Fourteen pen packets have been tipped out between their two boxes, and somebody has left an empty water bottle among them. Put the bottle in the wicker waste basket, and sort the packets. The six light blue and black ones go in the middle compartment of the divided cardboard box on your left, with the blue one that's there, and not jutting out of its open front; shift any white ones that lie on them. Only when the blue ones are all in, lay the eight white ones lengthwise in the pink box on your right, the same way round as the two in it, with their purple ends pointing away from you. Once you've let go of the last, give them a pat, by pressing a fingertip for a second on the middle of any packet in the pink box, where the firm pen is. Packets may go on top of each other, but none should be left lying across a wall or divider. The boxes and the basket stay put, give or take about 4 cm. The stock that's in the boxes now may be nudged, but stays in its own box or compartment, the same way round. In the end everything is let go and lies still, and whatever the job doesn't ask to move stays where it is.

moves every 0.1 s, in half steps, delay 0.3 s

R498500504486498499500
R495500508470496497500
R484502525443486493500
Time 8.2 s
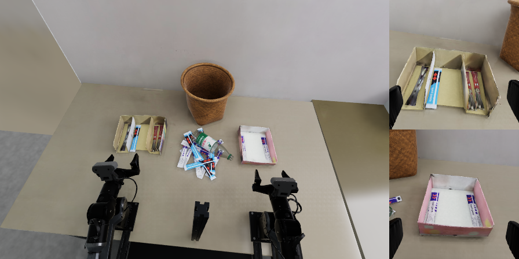C556 R581691329505531595600499495100 L435686344507523597598480497100

R473504538425478486500
R454502568418468479500
R441500589418460475500
R425496611429460472500
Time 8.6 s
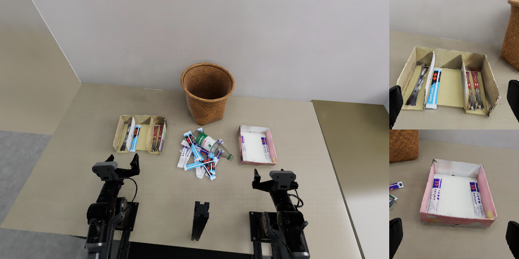C556 R578691332501555583600497501100 L435686344507523597598480497100

R414494622442458473500
R398496621456460474500
R394500619466460475500
R385506610474462476500
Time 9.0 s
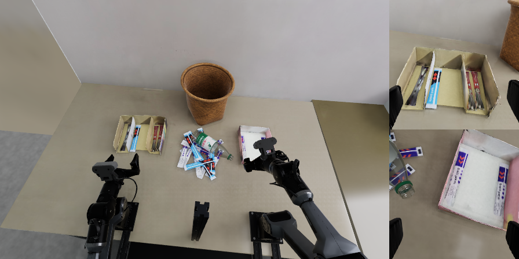C556 R566690350495585553596489526100 L435686344507523597598480497100

R378512605478464478500
R369520591482466477500
R364526580486466477500
R363534562488466479500
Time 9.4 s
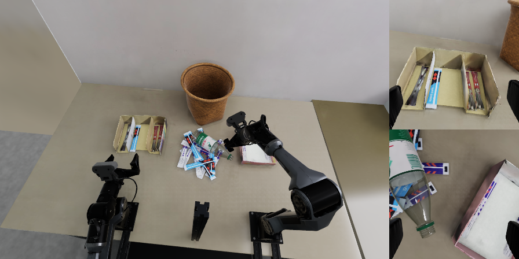C556 R547690370496593536586485548100 L435686344507523597598480497100

R362540550490468479500
R390538531493474483500
R417534517493480487500
R458520505495488490500
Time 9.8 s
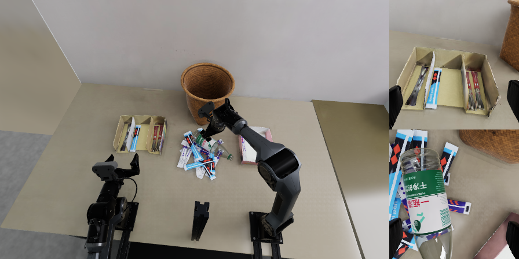C556 R522695383499596530574481565100 L435686344507523597598480497100

R488508503497496492500
hold
R504500502
R504502502
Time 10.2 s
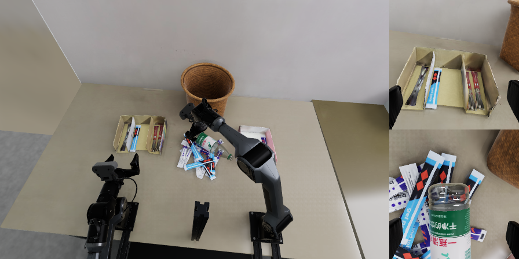C556 R511700384501596527567480571100 L435686344507523597598480497100

R504502502
hold
hold
hold
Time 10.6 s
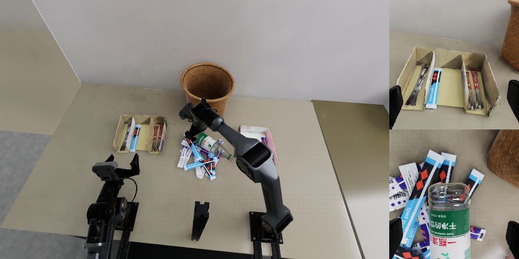C556 R511700384502596527567479571100 L435686344507523597598480497100

hold
R500528502496502498500
R500554502492506497500
R505586508485506493500
R507602511483506493500
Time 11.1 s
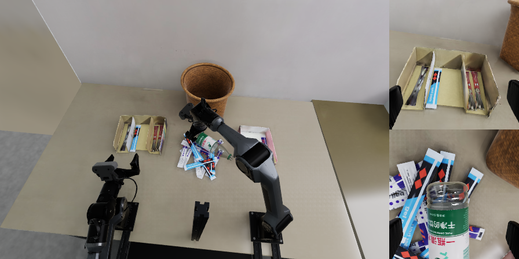C556 R512700385503596526567479571100 L435686344507523597598480497100

R507592513485504493500
R509578515488504495500
R505542514494504501500
R503516510
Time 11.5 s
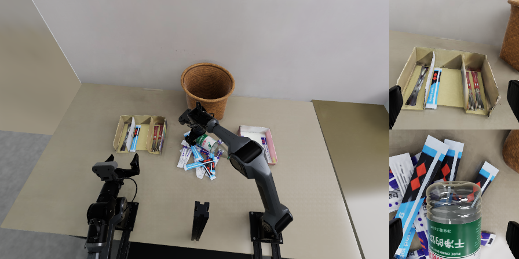C556 R513717385510598516566481572100 L435686344507523597598480497100

R502500506
R501498506
R500498504500502504460
R500498504500502504460
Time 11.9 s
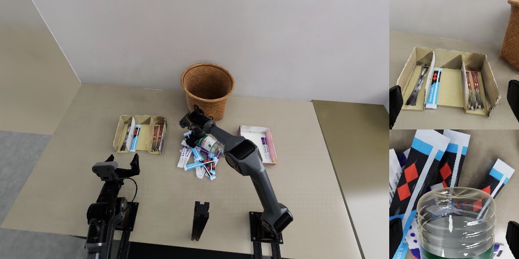C556 R513721386511598514567482572100 L435686344507523597598480497100

R500498504500500504465
R500498504500500502484
R500498502500500502486
R500498500500500500486
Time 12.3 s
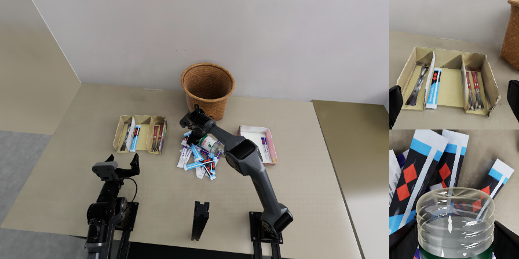C556 R513721386511598514568483572065 L435686344507523597598480497100

R498498500502500500486
R498482500504500502490
R498466500506500503490
R500426500513500507490
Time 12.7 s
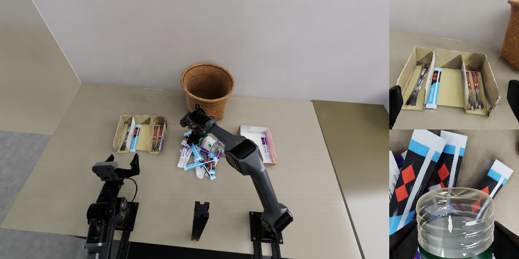C556 R513721387510599514568483571065 L435686344507523597598480497100

R500392500519500510490
R500388502521500512490
R500398502519500510490
R502440502512500505490
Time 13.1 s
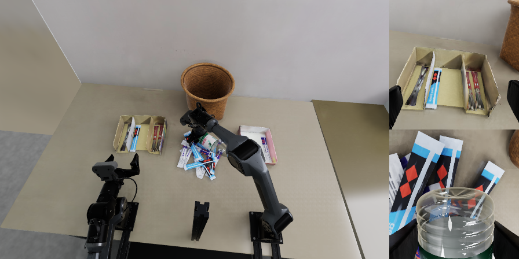C556 R513713387506598519568482571065 L435686344507523597598480497100

R506474499
R508494499
R506498499
R504496502
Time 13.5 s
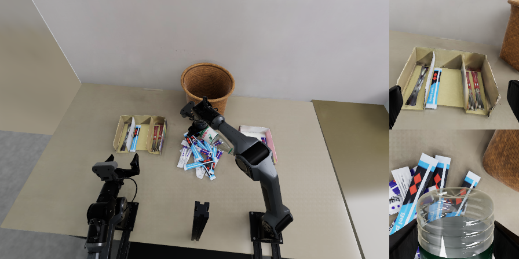C556 R512700387501596527569480570065 L435686344507523597598480497100

R504496502
R504496502
R502496500
hold
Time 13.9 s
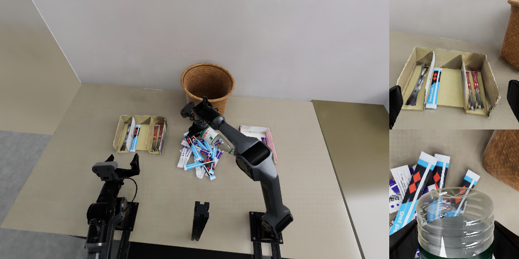C556 R513700387502596527569480570065 L435686344507523597598480497100

hold
hold
hold
R510470499505504508490
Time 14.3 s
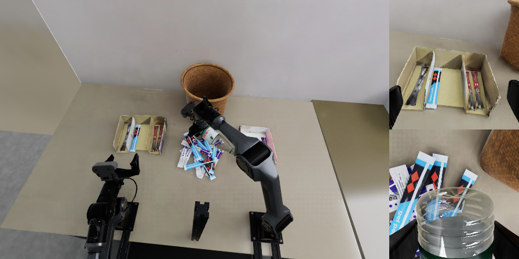C556 R513700387502596527569479569065 L435686344507523597598480497100

R522438498511508513490
R538390499520516524490
R548356500527522534490
R554336499531526540490
R556330499533524539490
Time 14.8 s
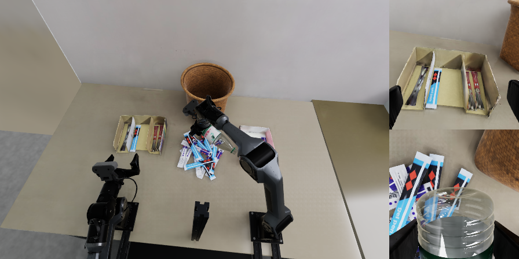C556 R516692387498595533572479566065 L435686344507523597598480497100

R556332497531524540490
R556334497531522540490
R554334501534520541490
R551326510538520541490
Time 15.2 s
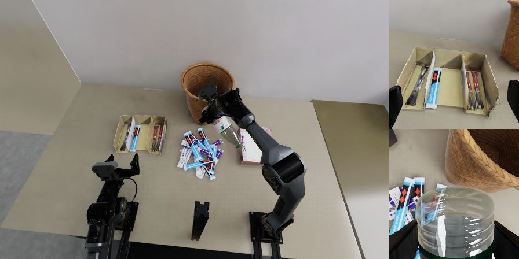C556 R526663387485585551585484551065 L435686344507523597598480497100

R535326539546516542490
R521328564554514542490
R495356605559508539490
R473384635561504537490
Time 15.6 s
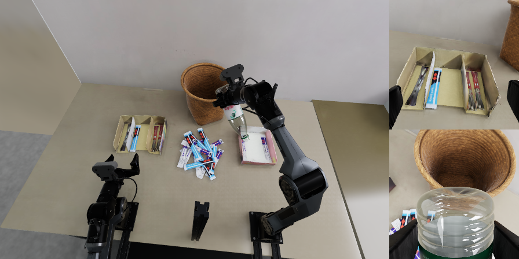C556 R536636388476568570592494538065 L435686344507523597598480497100

R451424663561500531490
R440448674558500525490
R440496668546500520490
R441534655533498515490
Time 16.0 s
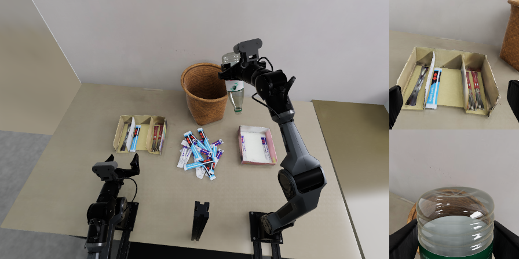C556 R534614407469534589594500533065 L435686344507523597598480497100

R450594621510498505490
R458636592492498497490
R466658569481498494490
R469662561479498492490
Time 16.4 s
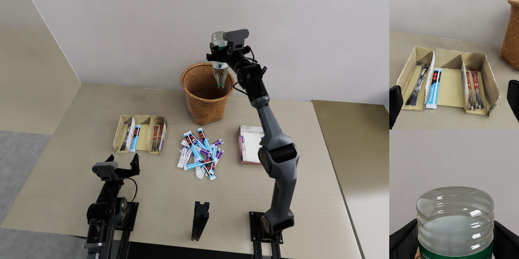C556 R526622434468515593595502532065 L435686344507523597598480497100

R472660552483498493490
R474658546486498495490
R475650540492498497490
R477642536494498499490
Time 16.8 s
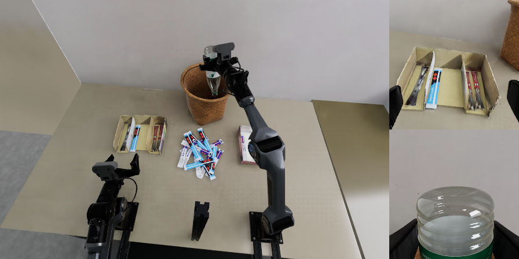C556 R523644443468525591595502532065 L435686344507523597598480497100

R479636532496498498490
R479634532
R480616526498498498490
R482600522
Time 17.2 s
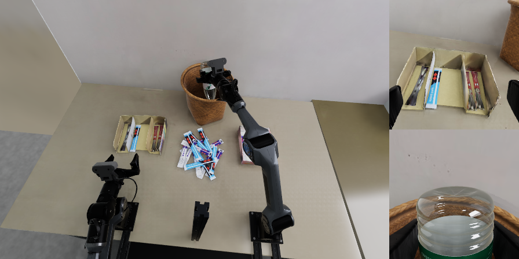C556 R520668448469531590595502532065 L435686344507523597598480497100

R485562513
R489546507
R490556503492498497490
R490560501490498497490
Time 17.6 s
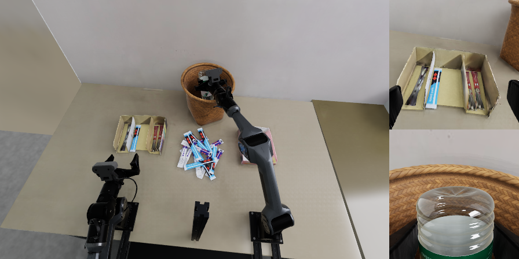C556 R519678452468528591595502533065 L435686344507523597598480497100

R490560501490498497490
R490560501490500497490
R492558499490500497490
R496556498490500497490
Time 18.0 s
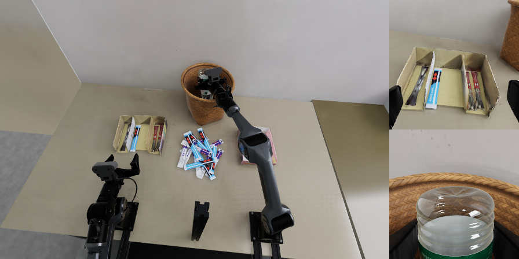C556 R519678452468527591594501533065 L435686344507523597598480497100

R500554498490500497490
R500550500490500497490
R500548500490500497490
R500544498492500497490
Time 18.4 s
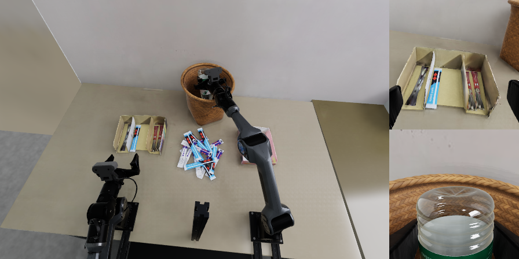C556 R519678453468527591595502533065 L435686344507523597598480497100

R500526498
hold
hold
hold
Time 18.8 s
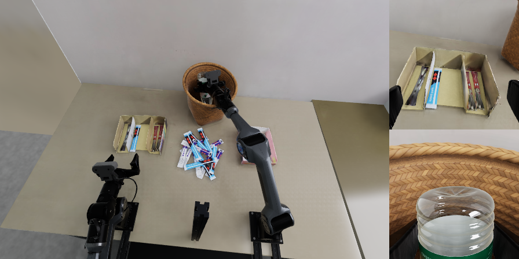C556 R518683453468531590594501533065 L435686344507523597598480497100

R500500500500500502524 L504522504480504504492
R500498500500500502524 L509544509458508507492
R500496500500500502517 L529572508429524518483
R498486502 L547584506412538527487
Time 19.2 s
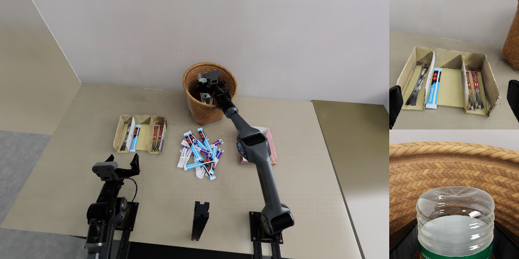C556 R518684452468531590594501533071 L435687345507525597598480498097

R503454490502500498500 L569576506407556536481
R508424479498500496500 L583564509411568542486
R516374456492500497500 L608540525423582545480
R521310440494500495500 L628526539434590546486
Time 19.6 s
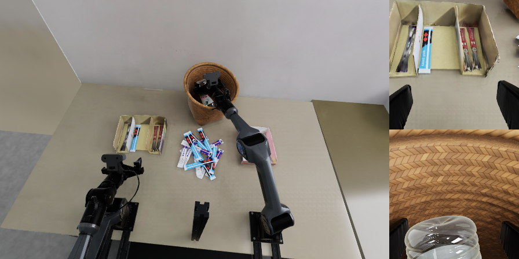C556 R518686452468533589594502533088 L442700345518566573598488487074

R534272405496500496500 L649516550449590542484
R546256376498500498500 L661516551463586539490
R557296347496500496500 L666522536473580534487
R566340330490500495500 L669526526480576530491
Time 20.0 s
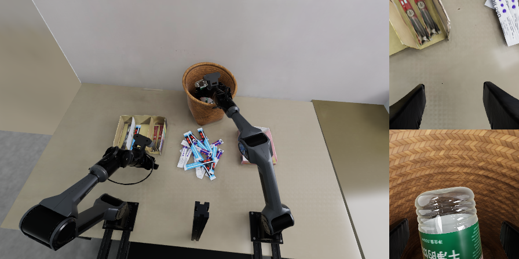C556 R521684443471551581595502532088 L462705352522593529583497445050

R570366324488500495500 L667534504484572525489
R573374321488500495500 L664538488488570523493
R578384325488502495500 L629536477492556519493
R582394325487504493500 L596530474493544517500
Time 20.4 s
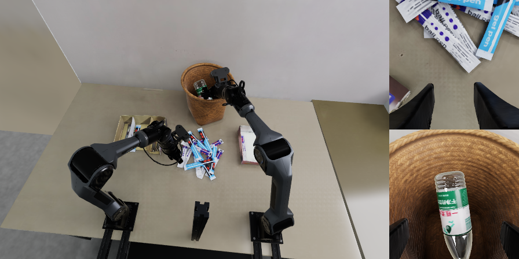C556 R530670414475567570594502533088 L495710358513599507548499412033

R594422334483508491492 L549520482497524512500
R605446343479512492492 L517510493499512508500
R617480366475520490485 L502504498498504504500
R623506383473524490488
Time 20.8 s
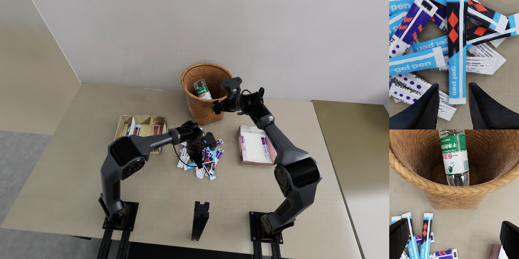C556 R540666390479579558595502531085 L511714355508600501527499404028

R626528403471530492482
R630540419471534492487
R629546429473538494481
R625550435473540494487
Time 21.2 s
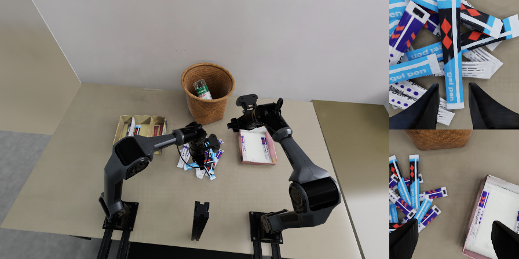C556 R558677370491593536598502519063 L511714354507600501526499403028

R623556439474542498482
R624560443472546498488
R601542459480538500489
R580522475488532499494
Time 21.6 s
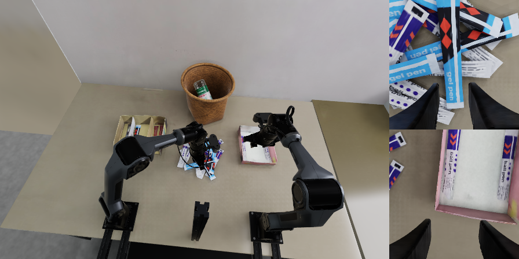C556 R578695357498599511600502497039 L511715354506600501525499403028

R550490498502518496500
R531470511512510495500
R520458520518504495500
R518454523518502495500
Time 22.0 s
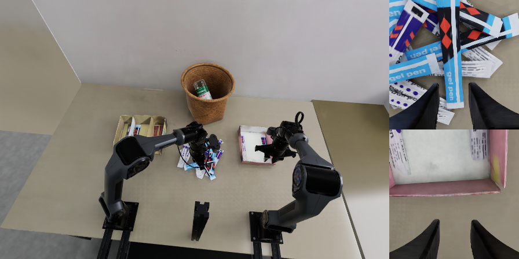C556 R590707349497600492598502478028 L511715354506600500525499403028

R516454521518502495500
R516454523518502495500
R514458523518502495500
R509466517514500495500
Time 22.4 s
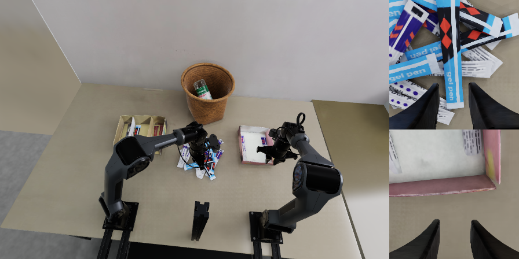C556 R591708349496600492597502477028 L511715354506600500525499403028

R505480508508500495500
R502492502
hold
hold
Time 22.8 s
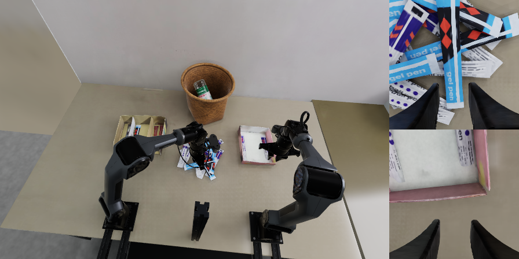C556 R593703352499600500597501477028 L511715354506600500525499403028

hold
L512534505502500498500
L525568510
L525586510
L521588506504500498500
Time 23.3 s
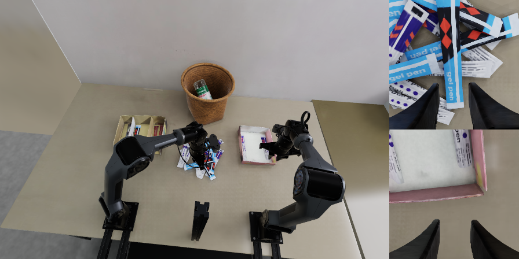C556 R593702352500600500597500476028 L511715354506600500525499403028

L512556501
L508528499
L504508500
L504504498
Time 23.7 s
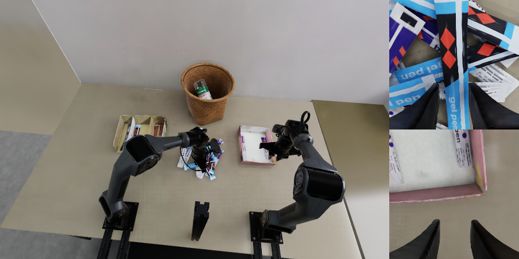C556 R593702352500600500597500476028 L514729356506600501525499403028

L502504498500500498492
L502504498500500498492
L502504496500500498476
L500504496500500500480
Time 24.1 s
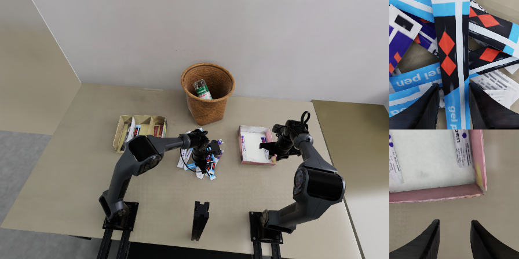C556 R593702352500600500597500476028 L514729356507600502525500403024

L498486496500500500492
L500470496500500500493
L498426496498500500493
L500384498
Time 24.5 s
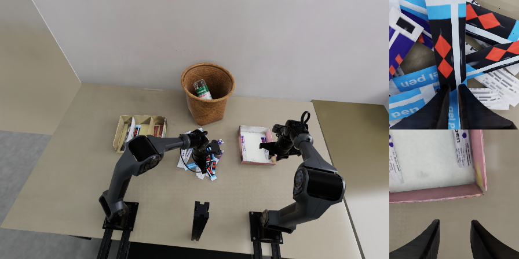C556 R593702352500600500597500476028 L514729356507600502525500403008

L502372502
L504380504
L500424500
L498456500
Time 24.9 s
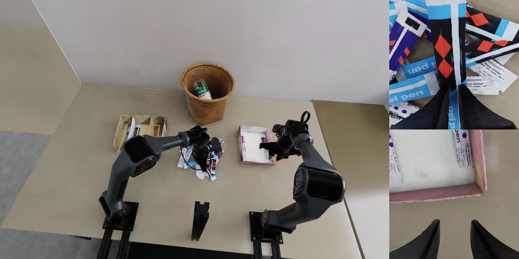C556 R593702352500600500597500476028 L514717356507600502524500403008

L498476500
L500480502
L502480504
L504480504
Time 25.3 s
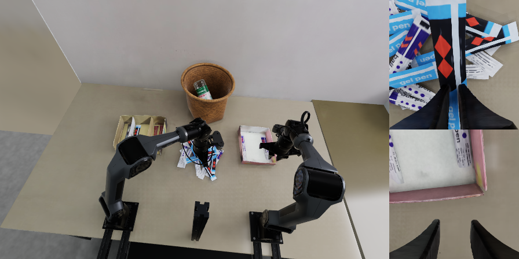C556 R593702352500600500597500476028 L514710356506600501524500403008

L502484502
L502490500
L500494500
hold
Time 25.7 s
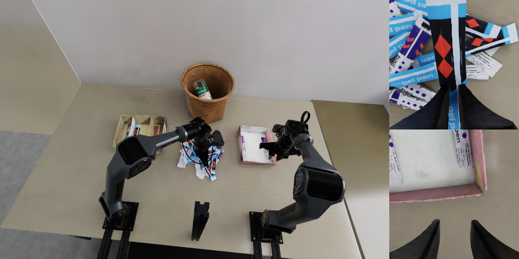C556 R593702352500600500597500476028 L515708356507600502524500403009

hold
hold
hold
L473500512500488502492
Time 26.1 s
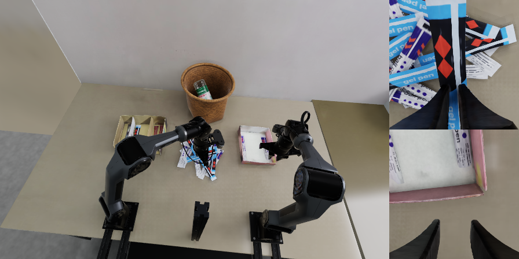C556 R593702352500600500597500476028 L515708356507600502524500403009

L444500527500478502492
L398502549498458502492
L363506564498444504492
L346506575498432502492
L344506577500428502492
L342506577500426502492
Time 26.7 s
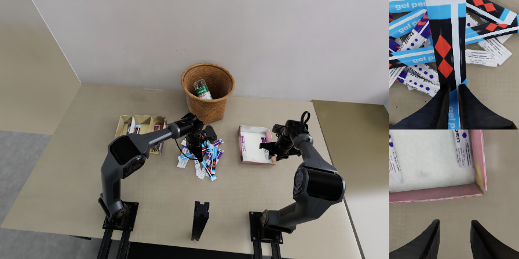C556 R593702352500600500597500476028 L498707363505600501546499411009

L342506575500426502492
L340506576500424502492
L340506576498424502492
L338506574498426504492
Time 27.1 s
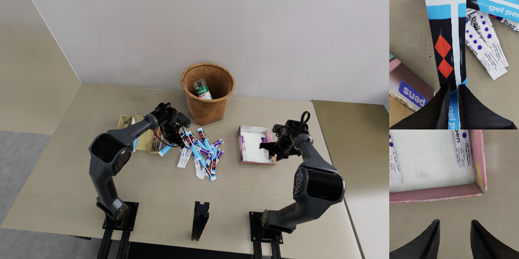C556 R593702352500600500597500476028 L475706374504600502575499434009

L338508576496428504492
L361536564490438505492
L380560554482446505492
L432596532474468506492
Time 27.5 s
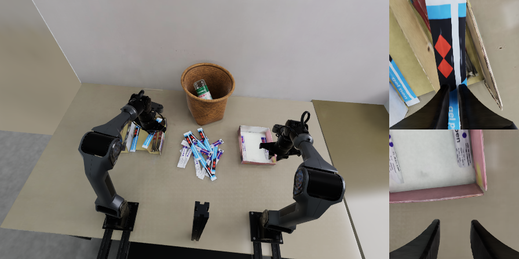C556 R593702352500600500597500476028 L449705388503600505596499472009

L473618514470486504492
L498608502476496504492
L502588498484500503492
L500550500492500503492
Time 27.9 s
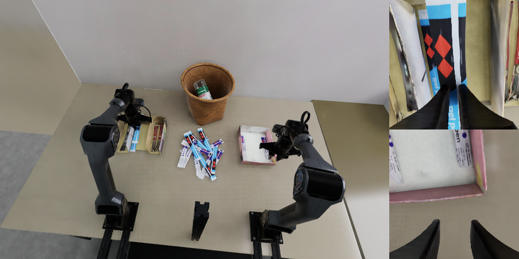C556 R593702352500600500597500476028 L435717395501600495600499495009

L498528504
L498516504
L498514502
L498514502
